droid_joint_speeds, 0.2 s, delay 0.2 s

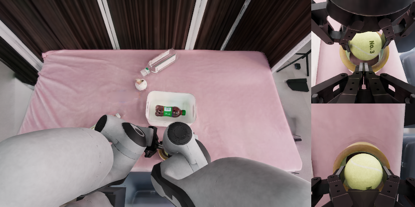R joints 21 -8 16 -173 7 165 75, 255 -79 65, 1 0 -100, -100 1 -1, 61. L joints -31 1 -8 -160 -92 150 101, 267 -23 73, -7 -58 -81, -99 13 -1, 1. Camera 143 -20 849, 40 2 -92, 2 -100 -1

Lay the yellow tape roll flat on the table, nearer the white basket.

[0.00, 0.00, 0.00, 0.00, 0.00, 0.00, 0.00, 0.76, 0.00, 0.00, 0.00, 0.00, 0.00, 0.00, 0.00, 1.00]
